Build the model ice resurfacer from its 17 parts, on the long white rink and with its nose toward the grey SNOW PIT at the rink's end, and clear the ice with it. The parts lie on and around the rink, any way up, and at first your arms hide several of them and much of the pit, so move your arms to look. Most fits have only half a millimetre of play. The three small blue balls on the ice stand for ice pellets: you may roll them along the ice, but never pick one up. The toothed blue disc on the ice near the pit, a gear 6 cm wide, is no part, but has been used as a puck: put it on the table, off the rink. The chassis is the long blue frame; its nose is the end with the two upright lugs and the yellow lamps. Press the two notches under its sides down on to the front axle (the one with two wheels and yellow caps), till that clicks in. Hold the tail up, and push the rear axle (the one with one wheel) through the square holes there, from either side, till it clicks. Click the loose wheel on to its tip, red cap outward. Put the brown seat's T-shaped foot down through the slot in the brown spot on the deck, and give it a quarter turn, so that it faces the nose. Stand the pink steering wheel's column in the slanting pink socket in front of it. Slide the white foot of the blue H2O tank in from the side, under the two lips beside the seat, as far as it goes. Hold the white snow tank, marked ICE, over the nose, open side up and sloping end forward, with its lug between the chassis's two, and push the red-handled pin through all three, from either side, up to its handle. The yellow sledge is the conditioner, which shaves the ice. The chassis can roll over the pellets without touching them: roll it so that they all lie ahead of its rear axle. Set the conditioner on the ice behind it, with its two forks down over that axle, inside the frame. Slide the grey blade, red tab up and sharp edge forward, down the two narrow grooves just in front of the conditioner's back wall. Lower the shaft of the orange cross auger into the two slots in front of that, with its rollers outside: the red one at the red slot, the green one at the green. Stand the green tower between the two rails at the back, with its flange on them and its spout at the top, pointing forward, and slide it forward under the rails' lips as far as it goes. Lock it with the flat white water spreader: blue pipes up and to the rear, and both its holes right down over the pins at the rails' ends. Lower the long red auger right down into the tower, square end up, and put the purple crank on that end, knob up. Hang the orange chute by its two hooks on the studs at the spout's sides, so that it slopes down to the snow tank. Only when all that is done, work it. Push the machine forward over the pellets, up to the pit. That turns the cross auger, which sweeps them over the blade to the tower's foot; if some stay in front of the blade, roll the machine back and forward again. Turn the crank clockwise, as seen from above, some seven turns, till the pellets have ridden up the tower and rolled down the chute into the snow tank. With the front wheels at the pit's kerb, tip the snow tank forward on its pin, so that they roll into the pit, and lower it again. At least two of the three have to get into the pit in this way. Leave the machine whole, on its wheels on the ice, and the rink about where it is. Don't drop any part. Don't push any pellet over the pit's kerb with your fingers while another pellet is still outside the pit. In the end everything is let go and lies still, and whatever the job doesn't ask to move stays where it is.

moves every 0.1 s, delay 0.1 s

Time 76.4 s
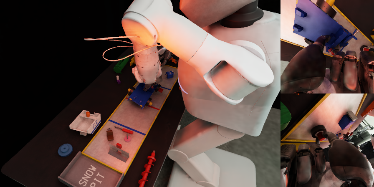C543 R532684516486586451596499471017e606584523 L510667443452581533559501581025e507550377

R501486500
R500470500
R486463496
R474462490
R470461488
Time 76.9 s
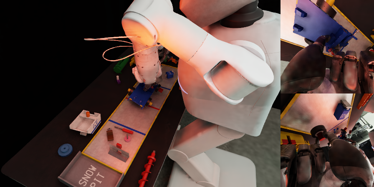C543 R527670513487586451596498471017e611578523 L510667443452581533559501581025e507550377

R470461488
R470461487
R471461487
R483478493
R495494499
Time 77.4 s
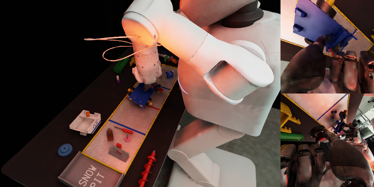C543 R513651506486586451596499471017e611575523 L510667443452581533559501581025e507550377

hold
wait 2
R499501500500501499490e499500500
R496504501498503497490e494500500
R492508501496506493490e487501501
R488513501496508489490e480501501
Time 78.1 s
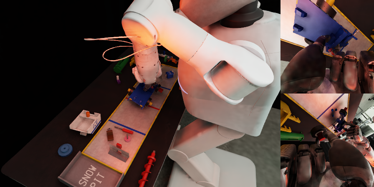C543 R512653507488586450595495468017e609575523 L510667443452581533559501581025e507550377

R486516499495510486490e474502500
R484518497493511484490e470502499
R484520495493511482490e466503497
R485521491493511480490e463503495
R486520486493511478490e461503492
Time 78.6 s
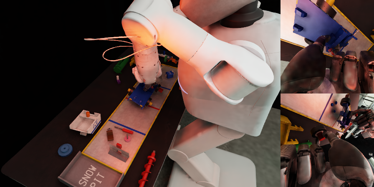C543 R503663506503580439577459451017e592576521 L510667443452581533559501581025e507550377

R487517481493509477490e459503489
R489514476493507477490e459503486
R490510473494506478490e460503484
R491505469494504479490e462503482
R492501467494502481490e464503480
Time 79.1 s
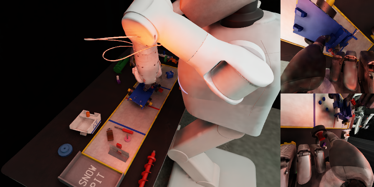C543 R497670493525565428545426449017e571577514 L510667443452581533559501581025e507550377

R493498466494500483490e467503479
R493495467494498484490e470503478
R494493468495498487490e474503479
R496493471496497490490e480501482
R497492477496497492490e484502485
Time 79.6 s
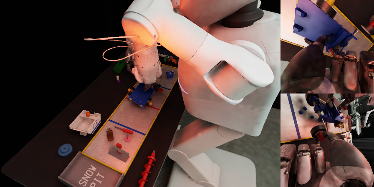C543 R494667476542548423524412459017e557579504 L510667443452581533559501581025e507550377

R498494483497498494490e489502488
R499497490499498496490e493501493
R500499496e497501497
hold
hold
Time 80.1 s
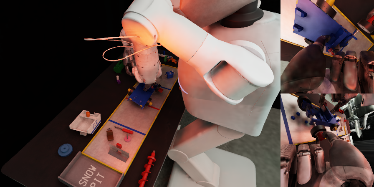C543 R493665471546543423519410461017e553579500 L510667443452581533559501581025e507550377

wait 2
R500502499
R499503499501500499490
R499503498
R501502498e493493493
R502502498501500499490e493491493
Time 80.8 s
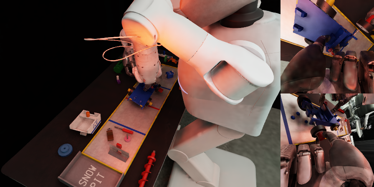C543 R493666471547543423518410461017e552579499 L510667443452581533559501581025e507550377

R501501499
R502502499
R503501499
R503501499e497493497
R502501499e496493495
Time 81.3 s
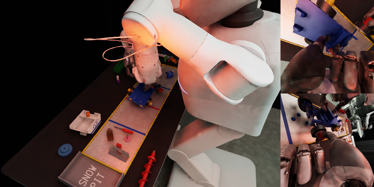C543 R494667470547543423518410460017e551577498 L510667443452581533559501581025e507550377

R502501498
R503501499
R503501499
R503501499
hold
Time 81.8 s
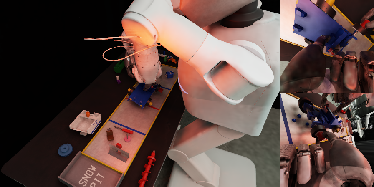C543 R496668469548543424518410460017e550575497 L510667443452581533559501581025e507550377

R501501500e497496496
R502501499e497495496
R503501498
R503501498
R503501499
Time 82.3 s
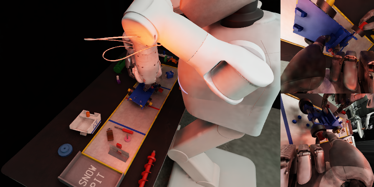C543 R497668468548543424518410460017e550573497 L510667443452581533559501581025e507550377

hold
R501501500
R502501499
R503501499
R503501499
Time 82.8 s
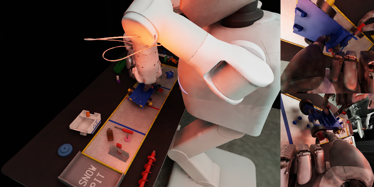C543 R498669468547544424518410460017e550573497 L510667443452581533559501581025e507550377

R503501499
R503501499
R503501499
R503501499
R503501499
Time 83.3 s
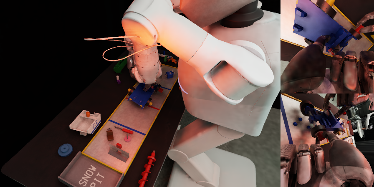C543 R500669467547544423518410460017e551572498 L510667443452582533559502581025e507550377

R503501498
R503501499
R502501499
R502501499e497498497
R502501499
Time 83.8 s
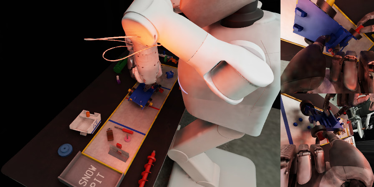C543 R500669467547544423518410460017e551572498 L511667443453582533559502581025e507550377

hold
hold
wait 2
R502500499500500499517
R502500499500500499517
R502500499499499500513
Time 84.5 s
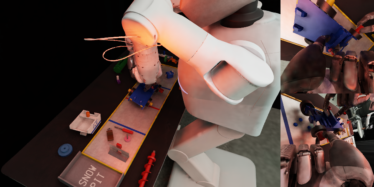C543 R501669467547544423517410460028e550571497 L510667443452582533559502581025e507550377

hold
hold
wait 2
R498497505
R495495509
R493494511
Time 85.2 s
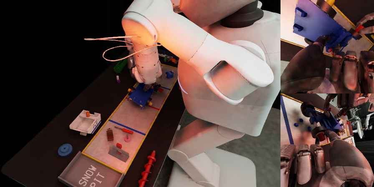C543 R500669468548543423518410460030e550572497 L510667443452581533559501581025e507550377

R493494511
R493494510
R500482517500501500490
R508469525500500500490
R509465530
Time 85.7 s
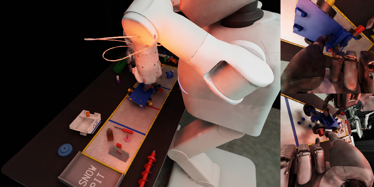C543 R499662476548543423518410461024e552570499 L510667443452581533559501581025e507550377

R509465529
R505480516
R501496504
hold
hold
